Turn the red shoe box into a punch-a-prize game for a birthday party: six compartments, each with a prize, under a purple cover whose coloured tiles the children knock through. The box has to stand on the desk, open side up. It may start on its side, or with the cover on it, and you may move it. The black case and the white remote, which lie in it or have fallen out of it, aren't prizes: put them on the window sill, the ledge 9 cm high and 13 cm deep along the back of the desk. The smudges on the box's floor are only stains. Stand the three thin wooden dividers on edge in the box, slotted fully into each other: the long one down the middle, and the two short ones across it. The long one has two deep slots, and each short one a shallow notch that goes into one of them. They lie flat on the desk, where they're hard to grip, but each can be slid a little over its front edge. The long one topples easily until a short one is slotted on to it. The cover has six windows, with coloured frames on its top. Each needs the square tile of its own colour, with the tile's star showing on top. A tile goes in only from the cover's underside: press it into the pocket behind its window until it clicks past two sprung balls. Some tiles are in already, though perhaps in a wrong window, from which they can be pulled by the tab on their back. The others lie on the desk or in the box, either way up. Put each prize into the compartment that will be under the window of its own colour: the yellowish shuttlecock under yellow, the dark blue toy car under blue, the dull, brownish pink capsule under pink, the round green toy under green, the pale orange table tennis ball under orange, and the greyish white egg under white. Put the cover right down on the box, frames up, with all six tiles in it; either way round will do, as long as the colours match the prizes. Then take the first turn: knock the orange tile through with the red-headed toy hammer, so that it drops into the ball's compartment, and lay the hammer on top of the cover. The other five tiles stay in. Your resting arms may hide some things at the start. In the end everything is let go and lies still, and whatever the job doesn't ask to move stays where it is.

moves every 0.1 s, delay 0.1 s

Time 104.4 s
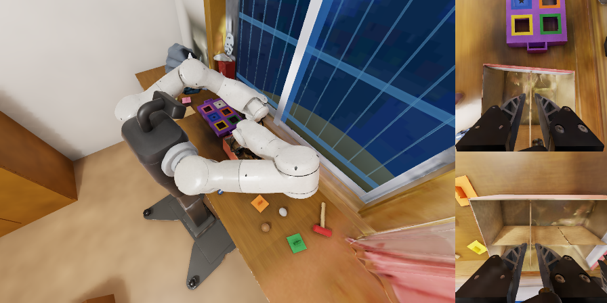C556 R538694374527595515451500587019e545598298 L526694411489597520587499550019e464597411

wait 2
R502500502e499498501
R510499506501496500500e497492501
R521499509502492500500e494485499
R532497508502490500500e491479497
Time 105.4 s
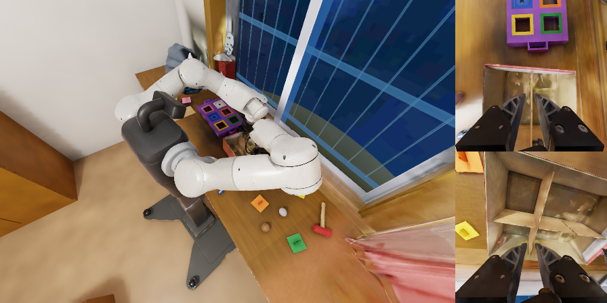C556 R553692376518596523433495574019e540586296 L526694411489598519587500549019e464597411

R541477469498499505500e481475488
R533477469498501505500e482479489
R525479473499502504500e486485491
R516486482499502502500e491491494
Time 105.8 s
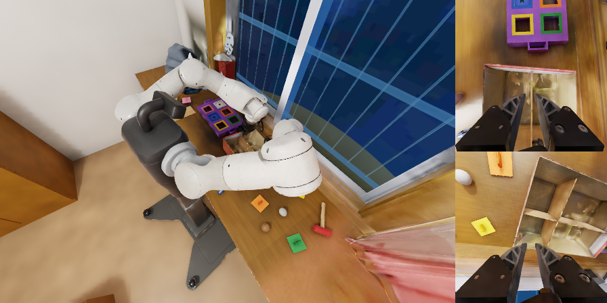C556 R567683364508598520431491572019e533577292 L526694411489598519587500549019e464597411

R509493492e496496498
R503498499
hold
hold
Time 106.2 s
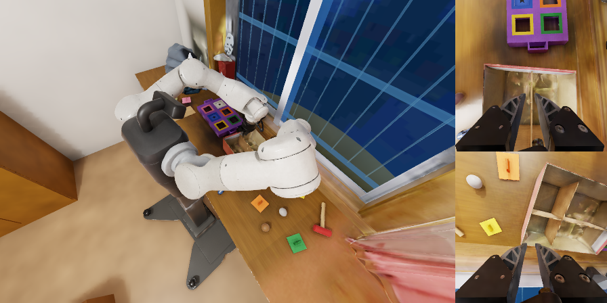C556 R568681362509598519432491573019e531576291 L526694411489598519587500549019e464597411

hold
R505509491499502502500e503503501
R512532465495505507500e508509505
R517558428488509513500e515516510
R516571396483512516500e518521512
R509565381480513515500e518523512
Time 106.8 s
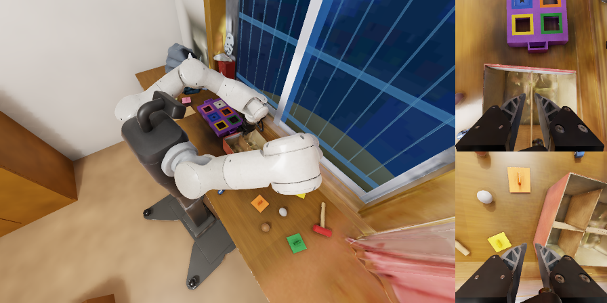C556 R573696344497599510439490579019e535579293 L526694411489598519587500549019e464597411

R502547387481511512500e515521509
R499526423487507508500e509514506
R500510465494503504500e504507503
R500502492
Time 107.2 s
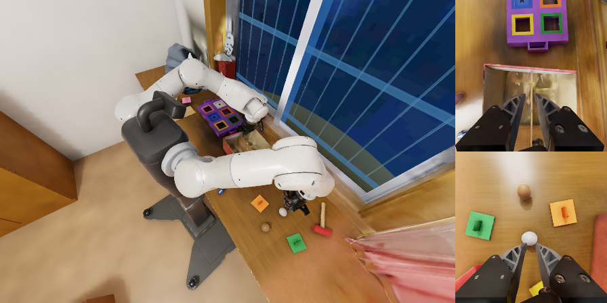C556 R574712308482598490450500587019e540586296 L526694411489598519587500549019e464597411

hold
hold
hold
R499507499500500500540
